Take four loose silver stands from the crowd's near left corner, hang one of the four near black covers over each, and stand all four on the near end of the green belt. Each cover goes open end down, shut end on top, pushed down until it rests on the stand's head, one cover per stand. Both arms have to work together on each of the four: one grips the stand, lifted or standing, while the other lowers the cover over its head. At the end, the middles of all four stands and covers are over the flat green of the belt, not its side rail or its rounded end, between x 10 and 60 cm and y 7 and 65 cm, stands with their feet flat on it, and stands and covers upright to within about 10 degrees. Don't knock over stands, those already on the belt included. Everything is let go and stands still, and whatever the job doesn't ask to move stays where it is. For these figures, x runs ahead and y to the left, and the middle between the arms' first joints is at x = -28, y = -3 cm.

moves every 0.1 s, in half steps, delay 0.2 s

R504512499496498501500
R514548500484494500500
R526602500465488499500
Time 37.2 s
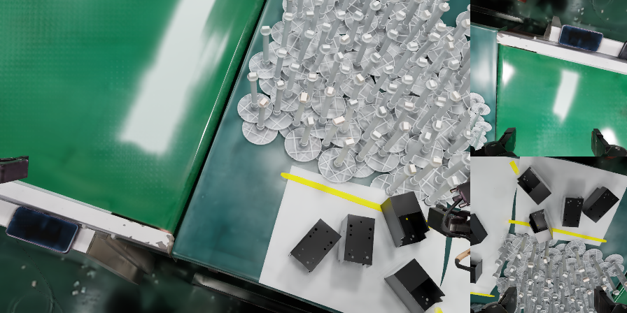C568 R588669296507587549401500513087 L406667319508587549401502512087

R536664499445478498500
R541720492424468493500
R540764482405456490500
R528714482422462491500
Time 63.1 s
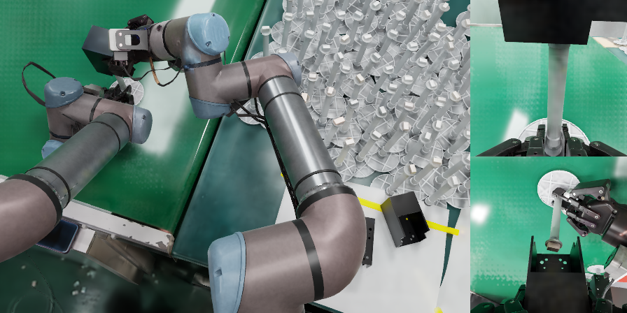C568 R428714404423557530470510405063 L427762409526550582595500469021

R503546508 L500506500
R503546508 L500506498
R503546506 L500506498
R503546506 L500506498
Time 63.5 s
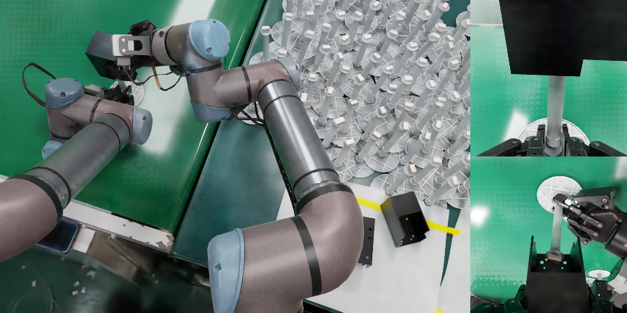C568 R428719405423557530470510405063 L427763409527550582595500469021

R503546506 L500504498
R503546506 L500504498
R503546506 L500504498
R503546506 L500504498
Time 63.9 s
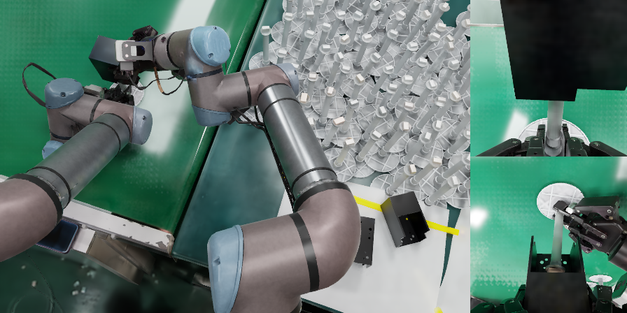C568 R428725405423557530470510405063 L427763409527550583595500469021

R503546506 L500504498
R503546506 L500504498
R503544506 L500504498
R503542506 L500504498
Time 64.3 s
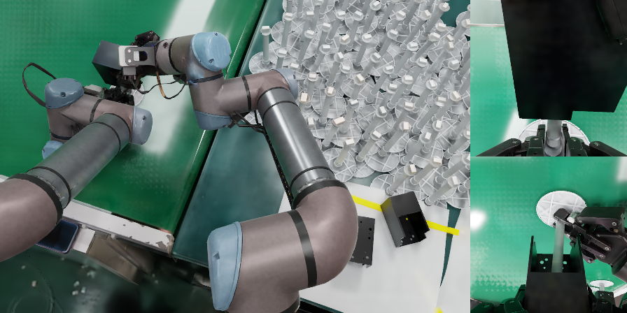C568 R428730406423557530470510405063 L427763409527550583595500469021

R503538506 L500504498
R503532506 L500504498
R503526504 L500504498
R503520504 L500504498
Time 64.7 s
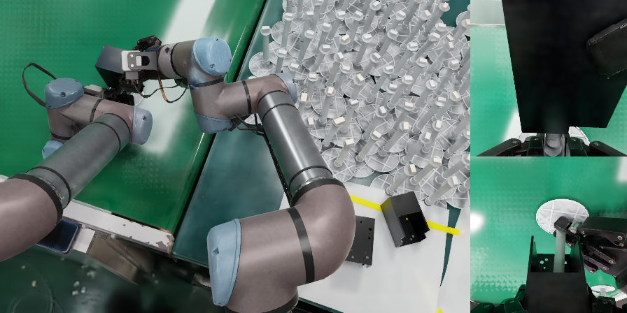C568 R429735407423557530470510405063 L427763409527550582595500469021

R500514502 L500504498
R500510502 L500504498
R500506500 L500504498
R500506500 L500504498
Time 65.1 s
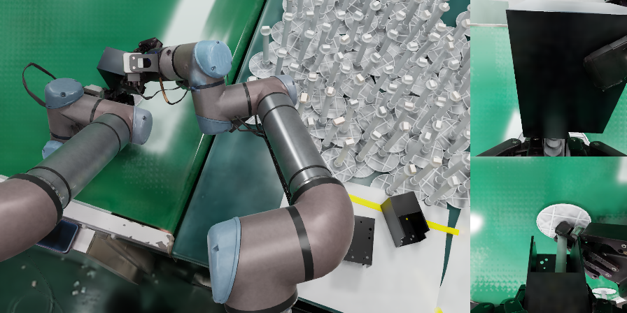C568 R429737407423557530470510405063 L427763409527550582595500469021

R500506500 L500504498
R500506500 L500504498
R500506500 L500504498500498500523
R500506500 L500504498500498500523
R500506500 L499502494498498500523
R500506498496500501490 L498502488496500501523
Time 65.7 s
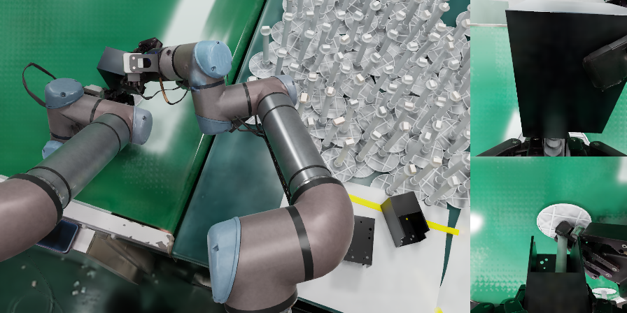C568 R429737407423556530470510405063 L427763409526550583595500469021

R499504496492500501490 L495500481492500503518
R499502492488500502490 L494496475490500503500
R499502492486500504490 L493492469488500504500
R499502490484500504490 L491490465486500504500
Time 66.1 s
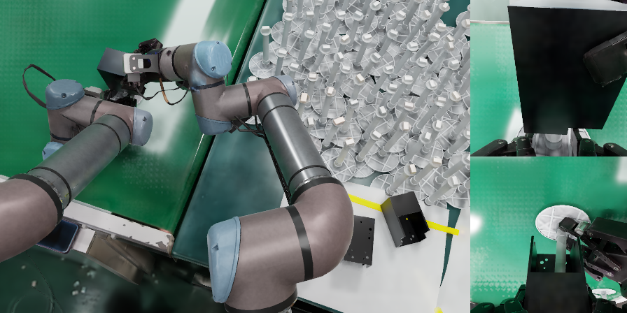C568 R429738407423557529470509405063 L426764407526552582595500470043

R499502492486500504490 L491490469490500503500
R499500492488500504490 L494490475492500503500
R499500496492500501524 L494488475
R500500498494500501524 L494486473
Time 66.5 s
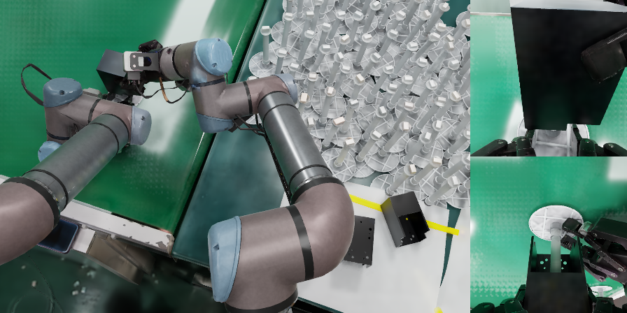C568 R428738406422557526470503405063 L425764403525557579595500470043

R500500500498500500524 L491482469
R500500500498500500524 L491480465498500500500
R500500500500500500522 L492480463
R500496502500500500507 L494480460
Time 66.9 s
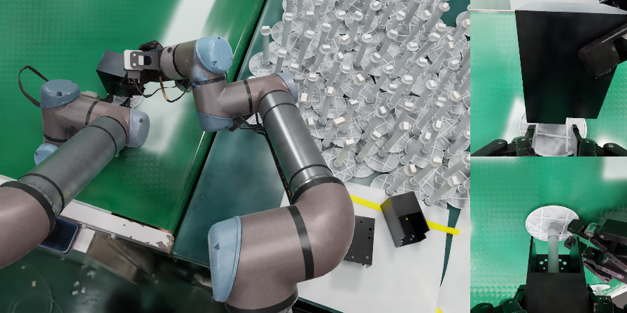C568 R428739405422558524470500405073 L424763400524558578595500470043

L498478460
L504478459
R502496500 L506478461
R504492499 L508478460
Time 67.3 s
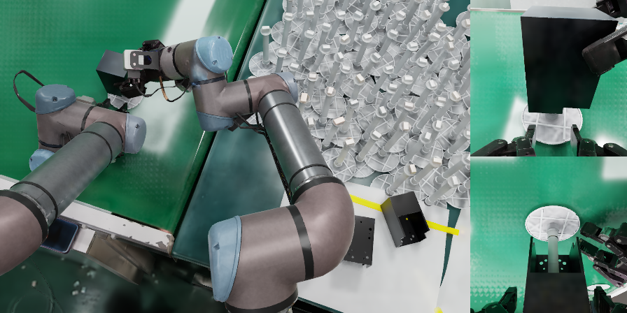C568 R428739405422558524470499405087 L423762395524559577595500470043

R508484497 L510478460
R510476497 L511478462
R507476495 L510480470
R509474495 L510482472
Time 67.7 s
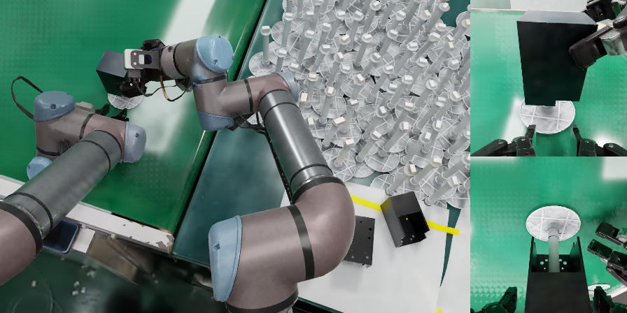C568 R429738405422558524470500405087 L424760390524559577596500470043

R509472495 L508482474
R509472495 L509484476
R511468494 L508480474
R513464494 L508476474
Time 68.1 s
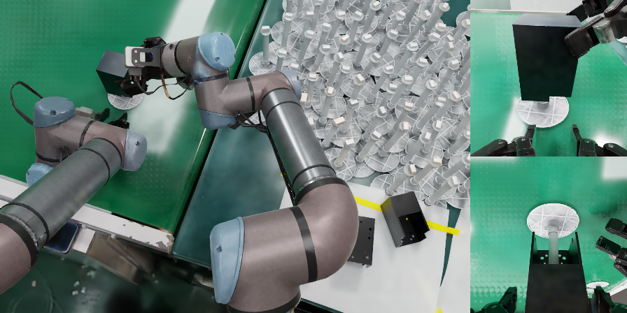C568 R430735405422558524470500405087 L425758386524559577596500470043

R515460494 L507468477
R517458493 L507462481
R515460494 L506458485
R515462494 L506458487
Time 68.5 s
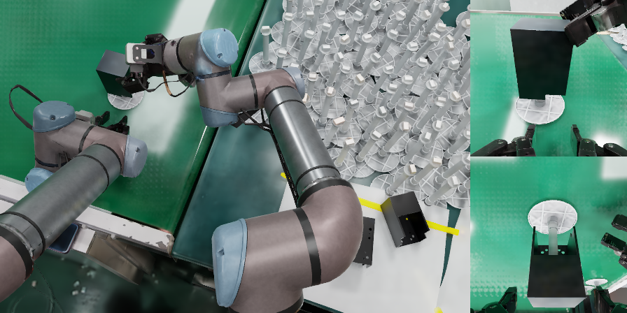C568 R431731404422558524470500405087 L425756383524559577596500470043

R512470496 L505464491
R508478497 L505470493
R506486497 L503480495
R502490498 L504486497
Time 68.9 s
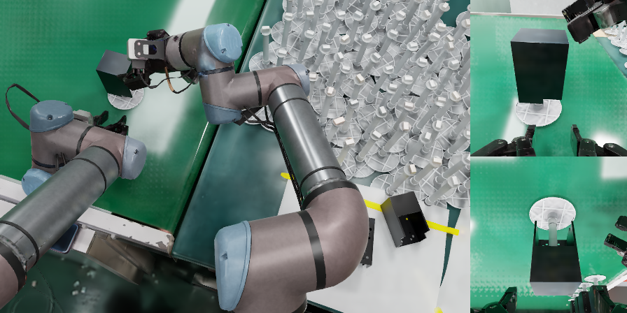C568 R433727404422558524470500405087 L426752381524559577596500470043

R502494498 L502490500
R500496498 L502492500
L502494502
L502494502
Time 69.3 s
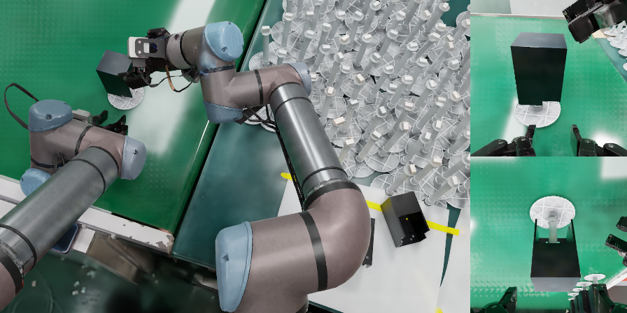C568 R434726404422558524470500405087 L426750381524559577596500470043

L502496502
hold
hold
hold
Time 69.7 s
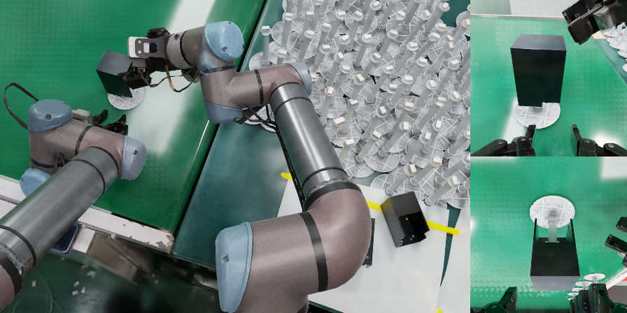C568 R434725404422558524470500405087 L426750381524559577595500470043

hold
R512500498500502500500
R544498494493508497500
R592496482487516492500
R649492466480526487500
R699496440471536482500
R741502408464542477500
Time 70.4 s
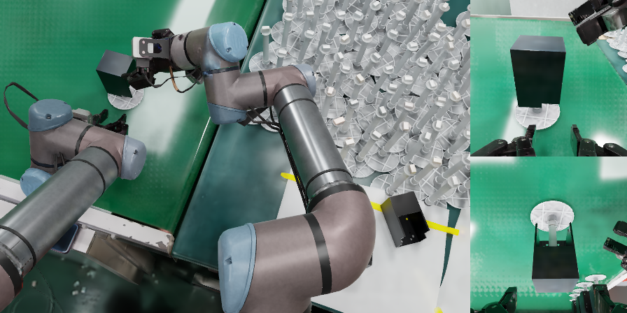C568 R438725403423559525468498405087 L426749381524558577595500470043

R696504416471536482500
R710512388467538481500
R716520359465540479500
R670520380471532484500
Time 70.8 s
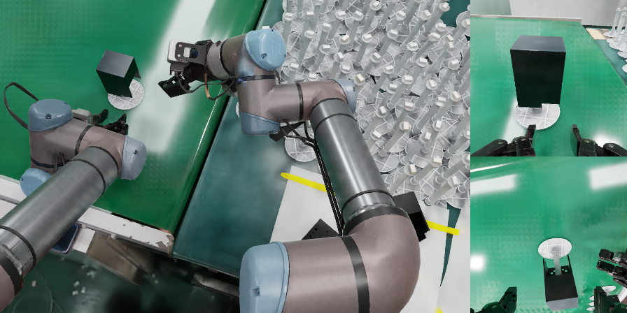C568 R463725395432568528453490412087 L426749381524558577595500470043

R679528354467534483500
R672536337467534483500
R666542324465534483500
R646542329467532485500
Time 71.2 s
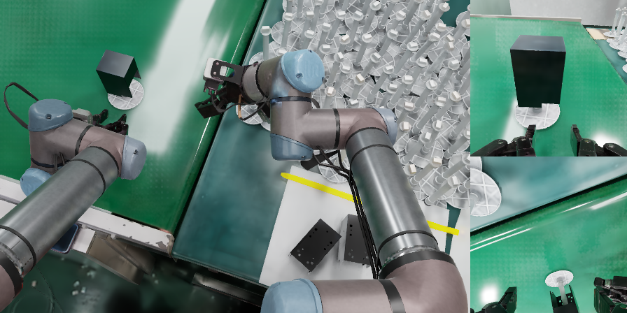C568 R485727379442576528440483422087 L426750381524559577595500470043

R610536358474524488500
R572526402483516492500
R542516441491510495500
R524508468496506499500
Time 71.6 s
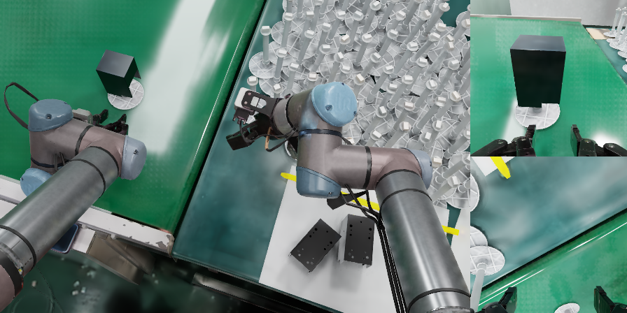C568 R503732360450583524429477433087 L426750381524559577595500470043

R512504484
R507502493
R504500497
hold
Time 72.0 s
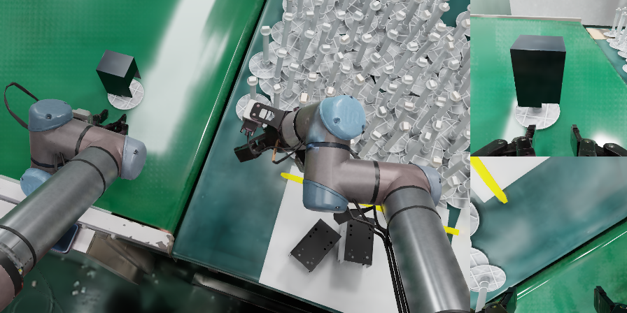C568 R507733354452585523427476436087 L426750381524559577595500470043

hold
R516508498493504497500
R560528485478518491500
R624554461459540480500
R690574429434562467500
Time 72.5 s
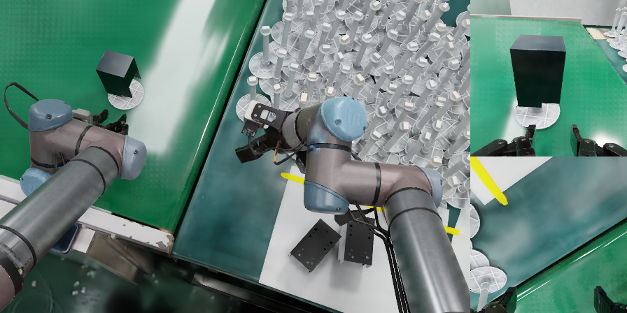C568 R508733354453585523426476437087 L426750381524559577595500470043

R746584389417580456500
R706566401430566464500
R723556368423572457500
R727540343421572455500
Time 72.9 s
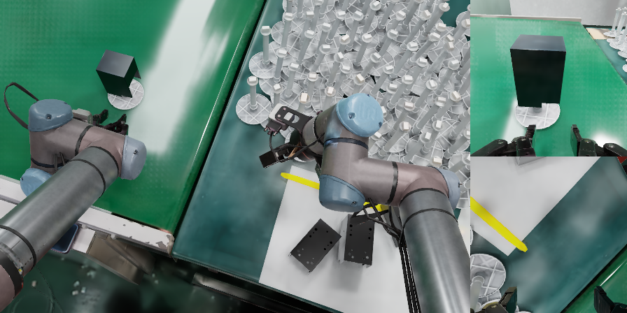C568 R527742347467594511412473461087 L426750381524559577595500470043

R679526370436556463500
R677512356436556461500
R655500362442550462500
R628494382451540469500
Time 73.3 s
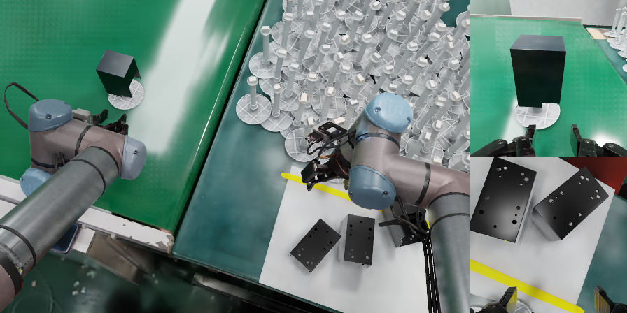C568 R553748330483598488402483496087 L426750381524559577595500470043

R590492414464528477500
R555492447478516487500
R528494474489508494500
R512496488495504497500
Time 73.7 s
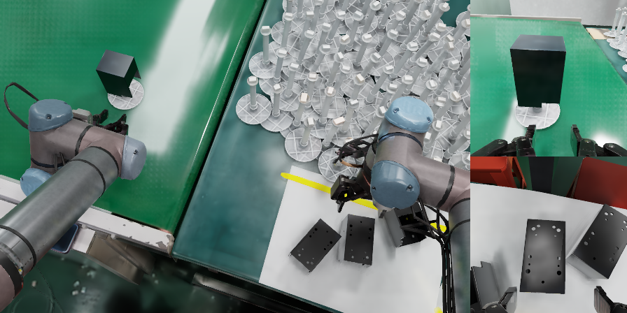C568 R569748316492595469401497515087 L426750381524559577595500470043

R505498495
hold
hold
hold
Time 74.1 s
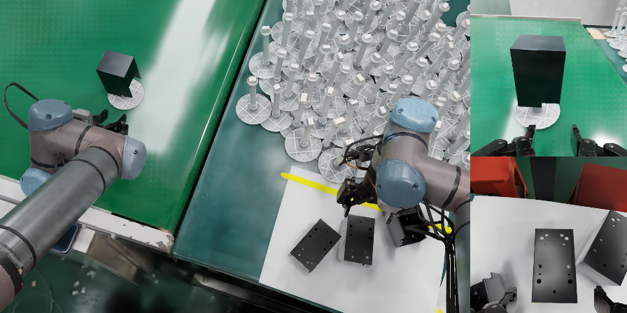C568 R572747313494594467402500518087 L426750381524559577595500470043

L519502507500502500500
L572510524502506500500
L654522542504512499500
L744538553508516499500
L717534543508514499500
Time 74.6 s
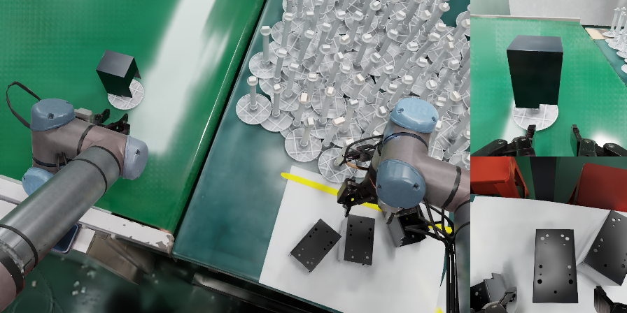C568 R572747313494594466402500518087 L429750382525558577595500469043

L776542534510516499500
L709532519508512497500
L759540504510516497500
L698532497508512497500
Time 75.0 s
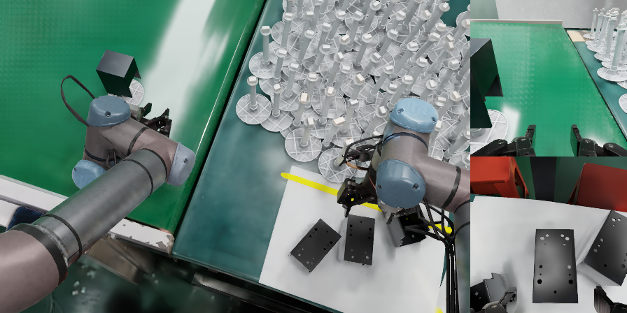C568 R572747313494594467402500518087 L456754387530556577593501463043

L738540481507514495500
L740542468507514495500
L715538466507512495500
L659528470505510495500
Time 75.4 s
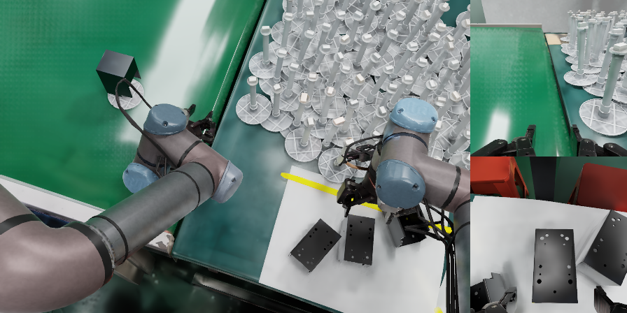C568 R572747313494594467402500518087 L483758388535553577591501458043

L600518479504506497500
L555510488
L527506494
L514504498
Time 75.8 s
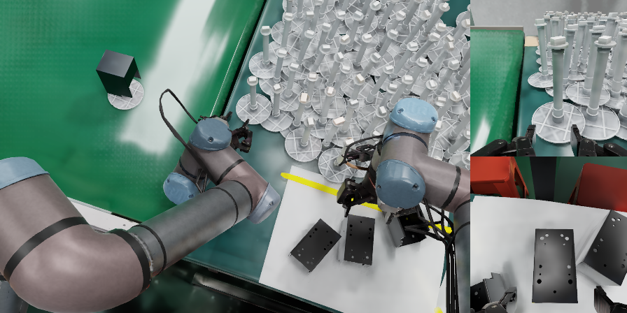C568 R572747313494594467402500518087 L504762384539550577589500454043

L508502499
L504502499
hold
hold
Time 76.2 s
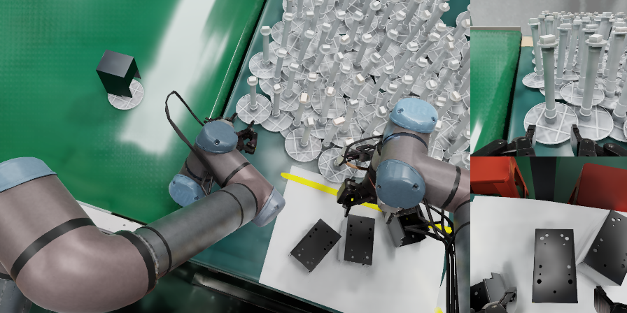C568 R572747313494594467402500518087 L506762384540550577589500454043

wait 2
L501502504
L501502506
L504508514
L507512521
R500504500 L508516529
R500506500 L511518533
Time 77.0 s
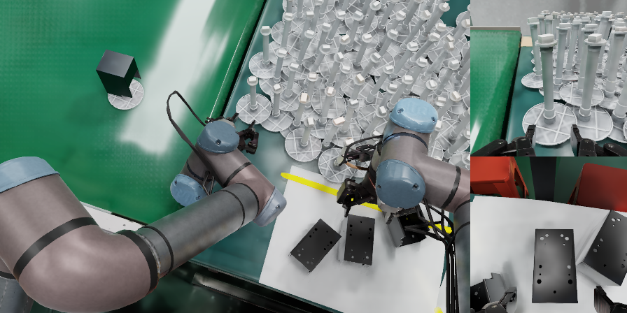C568 R572747313494594467402500518087 L507763384540550577589500454043

R500516498 L513520534
R499526496 L513522536
R499534494 L513522536
R499540492 L514520538
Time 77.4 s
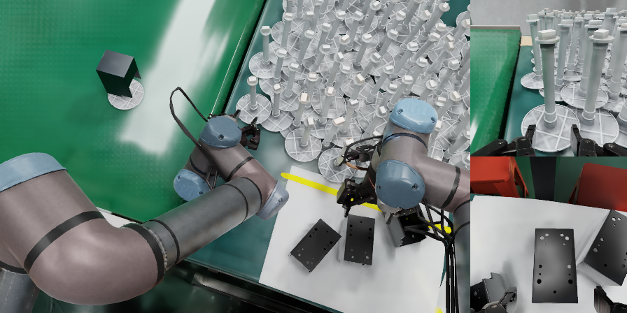C568 R572748313494594467402500518087 L509765388540550577589500454043

R499542492 L516518538
R499544492 L516518538
R499544492 L518514540
R499546492 L518512540
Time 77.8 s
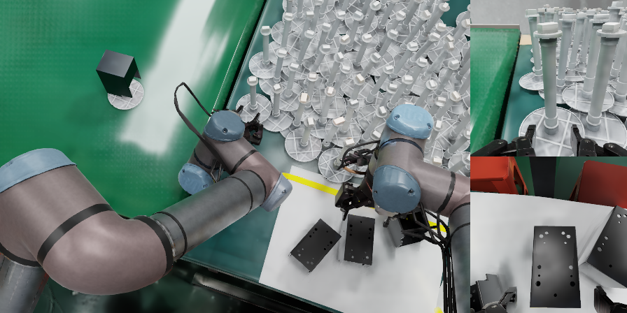C568 R571752313494594467402500518087 L511767392540550577589500454043

R499544492 L517510536
R499542492 L515506534
R499534494 L510504525
R499526494 L507502517
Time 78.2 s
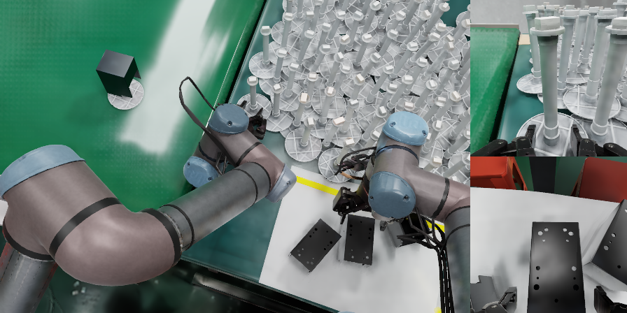C568 R571758312494594467402500518087 L513769397540550577589500454043

R499516496 L504502512
R500510498 L501502506
R500504498 L499502504500500500460
L498500502500500500460
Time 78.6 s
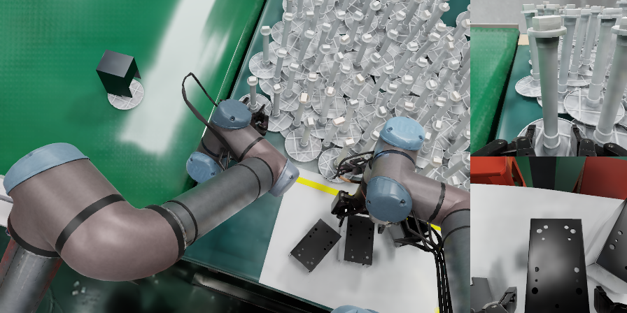C568 R571761311494594467402500518087 L514769399540550577589500454043

R500502500500500500460 L498500502500500500460
R500500500500500500460
R500500500500500500460 L500500500500500500468
L500500500500500500479
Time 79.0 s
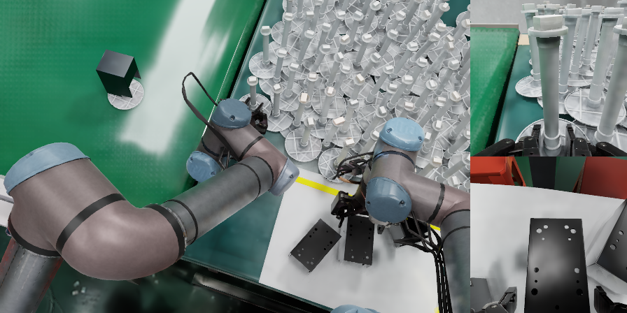C568 R571761311494594467402500518087 L514769400540550577589500454026

R500500500500500500460 L500498498500500500480
R500496500500500500460 L500498498500500500480
R500490500500500500460 L500494498
R502486502500500500460 L497488496
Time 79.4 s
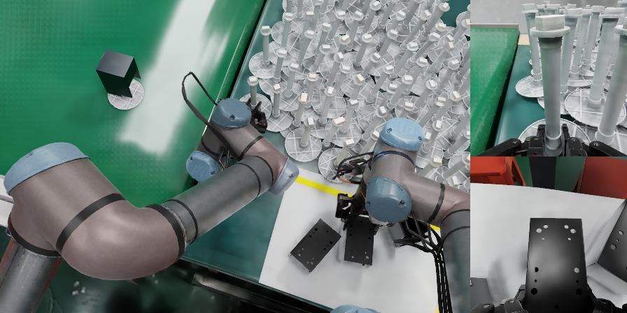C568 R571761311494594466402500518064 L514769400540550577589500454020

R502476502 L497482492
R503470504 L494474489
R500462502 L493468483
R500458502 L491464477
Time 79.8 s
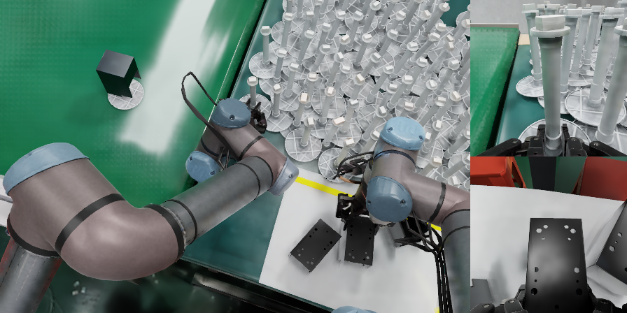C568 R571760311493594466402500518064 L514769399540550577589500454020

R500454502 L490464473
R500452502 L488462472
R500450502 L488462472
R500450502 L488462472
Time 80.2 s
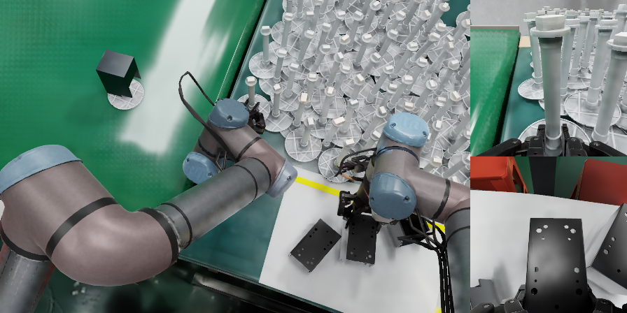C568 R571756311493594466402500518064 L512765397540550577589500454020

R500450502 L488462472
R500450502 L488462473
R500450502 L491460479
R500450502 L493458483
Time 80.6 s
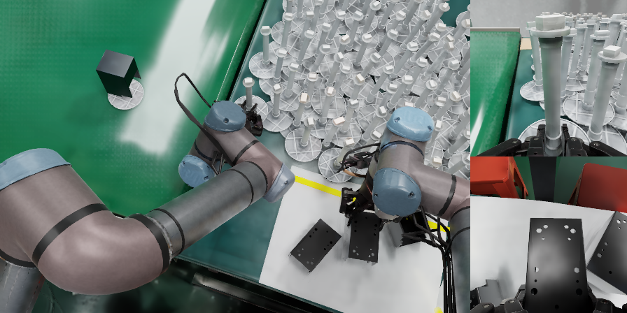C568 R571750311493594466402500518064 L511761394540550577589500454020

R500452502 L496458488
R500456502 L499458494
R500464502 L501466496
R500472502 L502474498
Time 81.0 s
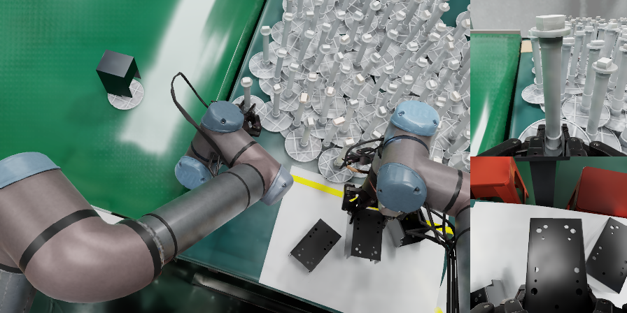C568 R571745311493594466402500518064 L510757392540550577589500454020

R500480502 L504480499
R500486502 L502486500
R500492502 L502490500
R500494502 L502492500
